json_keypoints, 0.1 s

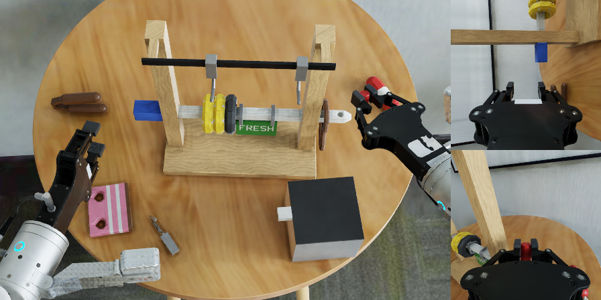R 587 -152 154, 83 53 -18, 52 -85 -12, 12. L 528 198 140, 95 -25 -17, -16 4 -99, 36. Camera 150 3 877, 45 3 -89, 2 -100 -2
{"right": {"points": [488.0, -216.3, 175.4, 578.8, -138.6, 156.2, 595.6, -165.9, 152.4]}, "left": {"points": [413.7, 228.1, 160.1, 523.6, 199.4, 112.2, 532.8, 197.2, 167.7]}}

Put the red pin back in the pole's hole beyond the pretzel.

{"right": {"points": [495.9, -211.2, 150.3, 584.0, -129.6, 157.8, 596.4, -145.3, 157.1]}, "left": {"points": [413.6, 227.9, 159.9, 523.4, 199.4, 111.5, 532.8, 197.0, 168.1]}}
